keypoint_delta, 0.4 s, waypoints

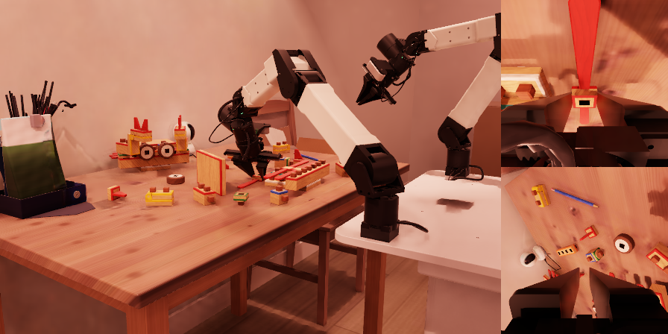R 349 118 1542, -62 71 33, 36 63 -69, 11. L 21 319 1364, 25 87 43, -86 0 50, 31. Camera 334, 0 21 98, 100 0 0

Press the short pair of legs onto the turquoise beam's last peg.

R498508499481467526494512462 L502466500512499496490499509
